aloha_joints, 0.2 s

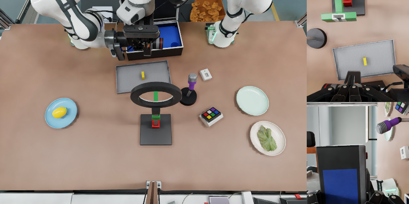R joints 31 -6 18 -152 138 113 -66, 269 -3 321, 7 100 2, 0 2 -100, 73. L joints -47 18 -16 -80 7 97 -59, 353 -20 381, 4 2 -100, -6 -100 -2, 0. Camera 820 19 943, -33 -1 -94, 0 100 -1
[-0.812, 0.322, -0.279, -1.403, 0.131, 1.702, -1.036, 0.00, 0.540, -0.102, 0.313, -2.660, 2.416, 1.978, -1.158, 0.82]

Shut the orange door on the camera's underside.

[-0.817, 0.343, -0.285, -1.287, 0.134, 1.602, -1.027, 0.00, 0.535, -0.107, 0.300, -2.681, 2.406, 1.958, -1.164, 0.36]
